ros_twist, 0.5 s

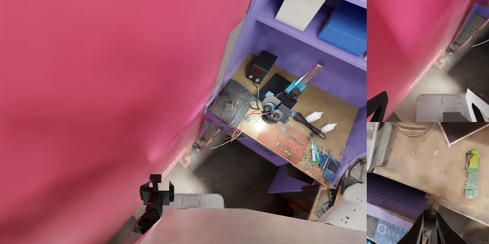R 200 -730 48, 7 -36 -93, -95 27 -18, 14. L 214 162 161, 65 0 -76, 0 -100 0, 89. Base. Camera 162 60 992, 38 0 -92, 1 -100 0

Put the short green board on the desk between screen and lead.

right_twist: {linear: {x: -0.035, y: -0.039, z: -0.024}, angular: {x: -0.01, y: 0.07, z: -0.02}}
right_gripper: {position: 0.010}
left_twist: {linear: {x: 0.000, y: 0.000, z: 0.000}, angular: {x: 0.00, y: 0.00, z: 0.00}}
left_gripper: {position: 0.089}
cmd_vel: {linear: {x: 0.000, y: 0.000}, angular: {z: 0.000}}
